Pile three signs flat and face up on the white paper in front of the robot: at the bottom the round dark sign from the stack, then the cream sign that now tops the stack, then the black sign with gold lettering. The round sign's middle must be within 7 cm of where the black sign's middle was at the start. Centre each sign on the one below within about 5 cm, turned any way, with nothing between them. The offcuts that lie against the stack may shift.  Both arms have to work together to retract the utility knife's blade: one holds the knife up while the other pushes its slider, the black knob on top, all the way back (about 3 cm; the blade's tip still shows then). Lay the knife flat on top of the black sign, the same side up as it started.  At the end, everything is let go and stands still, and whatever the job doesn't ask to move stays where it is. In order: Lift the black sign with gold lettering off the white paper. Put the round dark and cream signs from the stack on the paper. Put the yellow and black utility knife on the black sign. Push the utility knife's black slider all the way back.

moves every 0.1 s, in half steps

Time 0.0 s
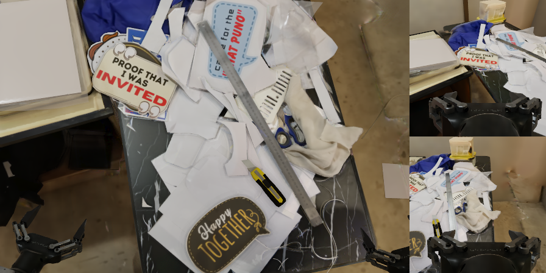C575 R595756274480559578597501524102e586715130 L427756280524559577596499471102e420708132

R483514506495488493493 L499514524507510511495
R467528511487476487494 L499526546516520520495
R456532513485470486490 L500534554518522522490
R456530515485470486493e614476546 L498540554516520522493
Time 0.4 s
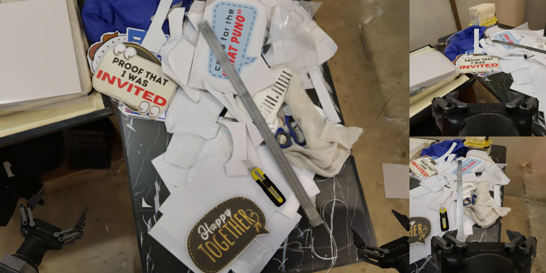C575 R589761276474568569592495540094e600713135 L427761289527553580590517459094e413710138

R458532516486470484490e619472557 L500538556516522522490e442514550
R457534511486468484493 L498538554516522522493e444512552
R459534512486468484490 L496538554516522524490
R459534512486470484493 L496538554516522524493
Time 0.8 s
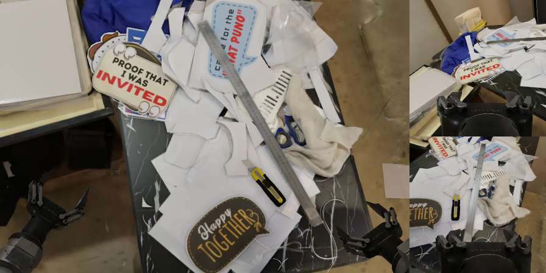C575 R580768279468577555580491559083e624706151 L427767301532548582577538448083e402714149

R455536507486470484489 L496538554516522522490
R454542497484468482492 L496540554516522522493
R454542495484468482488e593400665 L496540554518520524490
R454542495484468482492 L496538556518520524493
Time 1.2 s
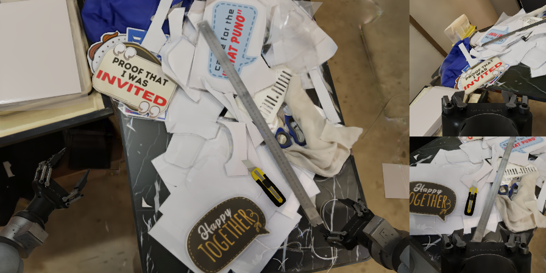C575 R569776279466586539565491575070e646687180 L428774312537543582559558444072e396718162

R456542493486470482488 L496540554516522522490
R457544491489468487491e515472628 L494538556516522524493
R475534493490478485494e510462614 L493526531507512513500
R471540489488476481492e503450639 L495524532509512513493
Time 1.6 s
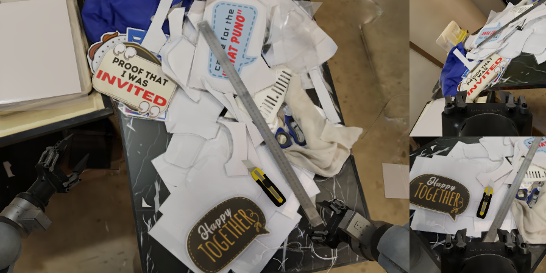C575 R561780278465588530555493584060e649683199 L427780322543540581542570443064e392721174

R463548484484472476493e489422698 L501532546516520522494
R456560475483466472488e469410732 L496536556516520522490
R461566472482462466491e451404754 L492538555516520522493
R475574469482458460488e428394766 L492538555516522524490
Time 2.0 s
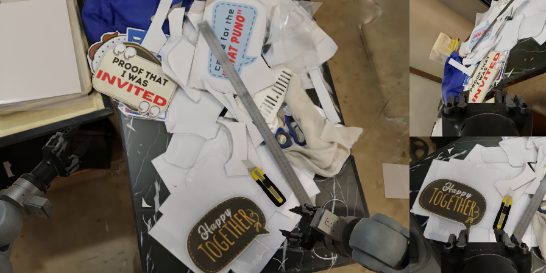C575 R545785275461590520545499589047e646681220 L428786333550537578520583448053e392726187

R493578469483456454492e406390764 L492540555516520524493
R507576475487458452489e388398742 L492538557518520524490
R505566487490462459492e379422696 L494540556516520522493
R500530502498480482495 L493526531507510511495e490492553
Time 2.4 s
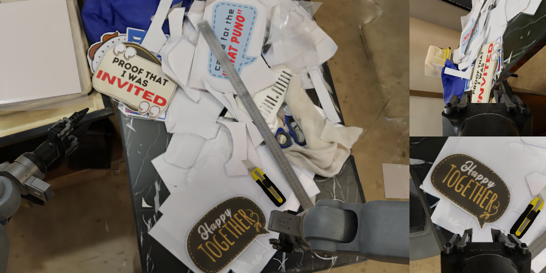C575 R541797270479598505523500597036e629669257 L428792344555536575499591457043e393729202

R500508502 L493522527507508511493e485484549
R504502500e480470522 L495528530510514517494
Re471462529 L496522534509514513500
R506500503 L494518519503506506500
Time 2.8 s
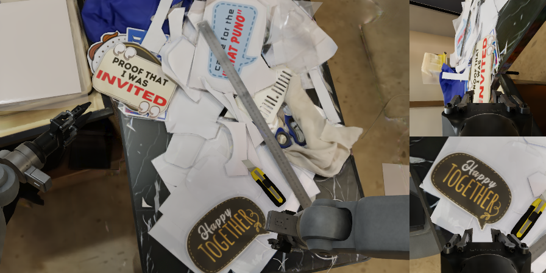C575 R541798270480598505522500598035e625665262 L427795350558537573487592464037e393728212

R504500502 L496514516503504506493e490484533
Re471466525 L501516514505508509494e486478537
Re460456532 L496512518505508509500
R506500505 L495512513503504506500
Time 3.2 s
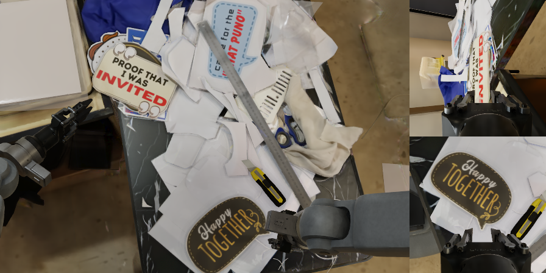C575 R541798270480598505522500598035e621661265 L427798353560537571480593468032e392725218

L499510510502504504500
Re461460528 L501510508502504502500e493484525
Re450452533 L499506512504504502500e491482527
R506500503 L493512507503504506500
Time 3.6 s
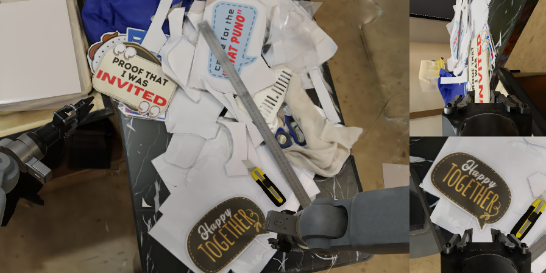C575 R541798270480598505522500598035e617657268 L428799355561537570477593471032e392724223

L495508508501502506500
Re472474517 L500506504
Re472474517 Le497494508
Le495494506
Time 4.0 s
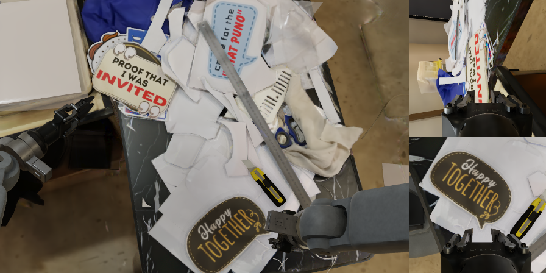C575 R541798270480598505522500598035e614655270 L428800356561538570475593472032e392723224

hold
L496498502
L496498502
hold
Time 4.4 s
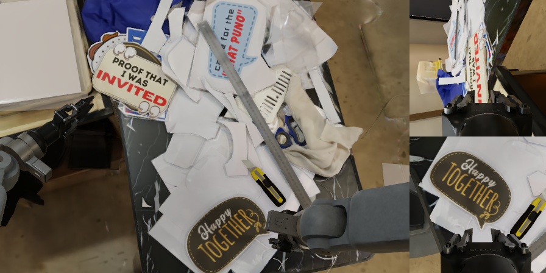C575 R541798270480598505522500598035e614654270 L428800356561538570475593472032e391723225

hold
hold
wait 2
R498514500 L511516511
R496528502 L520530522
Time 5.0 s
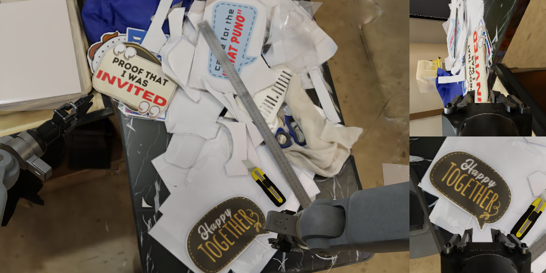C575 R541800270480598505522500598035e612655271 L428801357561538570475593472032e393723227

R496536500 L528534521
R496536502e472518521 L520530518
R498532500e472514519 L514520518e515498532
R502530498 L516514516e511494531
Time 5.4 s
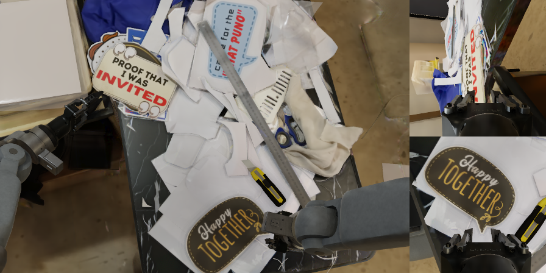C575 R540806270480598505522500598035e608659274 L432806362561537570476593472032e398725233

R502526498 L517510514
R500524500 L517508514
R500514500500500500464 L519508512
R500506500500500500464 L517508512
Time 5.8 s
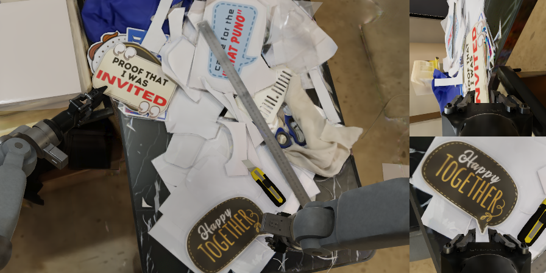C575 R540809270480598505522500597020e607661275 L435806365561537570476593472032e400725237

R500484500500500500476e494480501 L517508512
R500468500500500500483e498464498 L517508512
R504458502500500500483 L519508512e508492523
R508458501500500500483 L519508512e506490523
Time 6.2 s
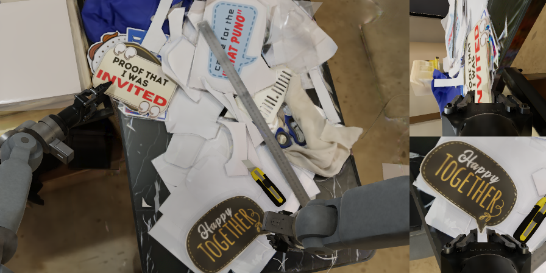C575 R541803270480598505522500597017e607655274 L438806369561537570476593472031e402725240

R518456502 L512504505504502498484
R522456502 L506500501507500493484
R526456505 L502502496507500493474
R526456505 L502498498507500493482
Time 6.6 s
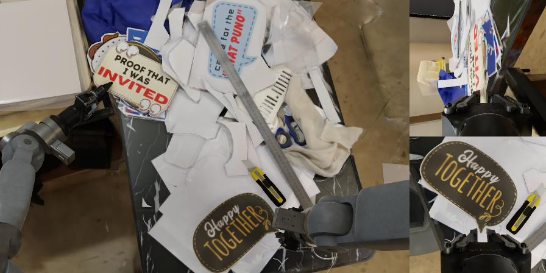C575 R545794271480598505522500597017e611647270 L439805369562530572480595478012e404726242

R516474504e506466485 L504504498502500496489
R504492502e496486498 L504508496500502500490
R500500498 L500500482502502496491
L496492465507500493491
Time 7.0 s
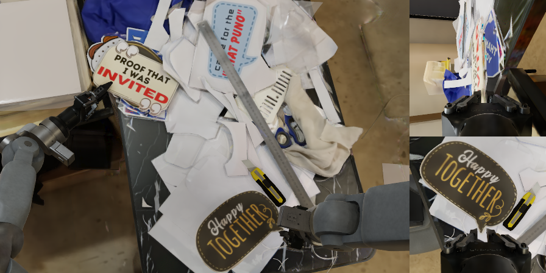C575 R546792271480598505523499597017e612643268 L439803368563525573483597481009e405726242

L493492455507500493492
L493488457509502491493e473494473
Re487490507 L498478458511502489493e474492475
Re485488506 L497486455509502493495
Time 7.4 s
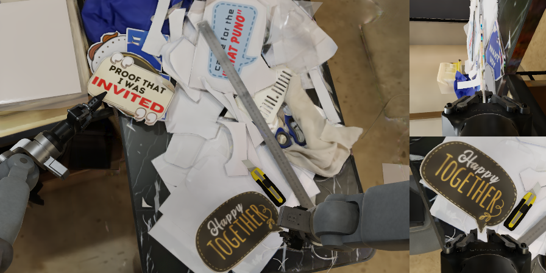C575 R546792271480598505523500597017e611643269 L436799360565515575490599489005e400725236

L502484462507500493500
L507480475507500493500
L506478481507502493496
L504482484507500495496
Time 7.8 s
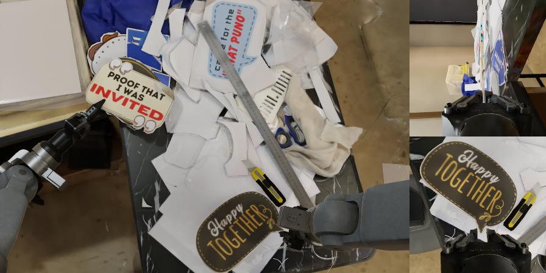C575 R546792271480598505522500597017e611642269 L436796354565509575494600493005e397725231

L501488486504500496496
L503488488502500496496
L501488492504500496496
L501490492e494492503
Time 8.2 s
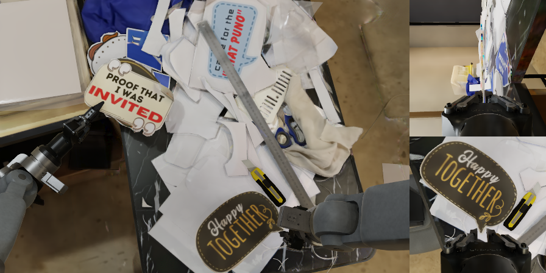C575 R546792271480598505522500597017e610642269 L436794352565506576496600496005e395725229

Re490492503 L501492492502500496496e494490503
Re490492503 L505492488
L505494494
L502498496
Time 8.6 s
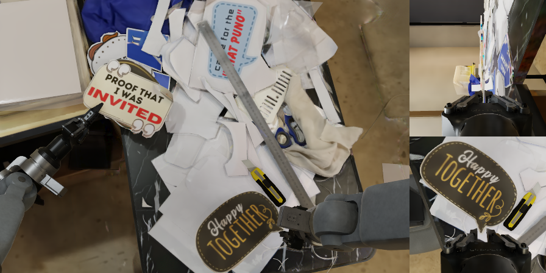C575 R546792271480598505522500597017e609641269 L436792351565504576497600497005e394723229

hold
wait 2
R516494502 L518500478
R532490505 L537500456500502500496
R541488508 L550498443
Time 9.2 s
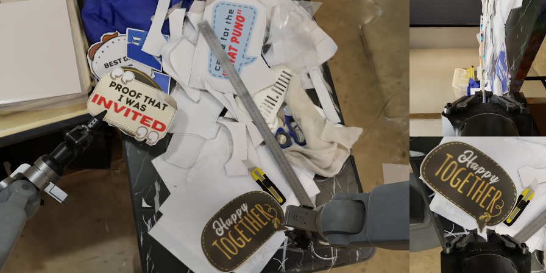C575 R550791272480598505522500598017e611639267 L440793345565505576496600497005e391722225

R541486508 L552494445500504498496
R541486510 L550494445498504500496
R539488510 L548492445
R539488510e532488467 L550490445500504500496
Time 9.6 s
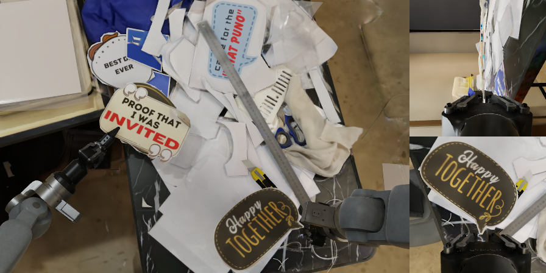C575 R558788273480598504522500598017e615635262 L449793334566506575495600496005e386719217

R541488512e534490465 L550494445
R541488512 L548494445498504500496
R541488512 L548498443
R543488511 L548496443
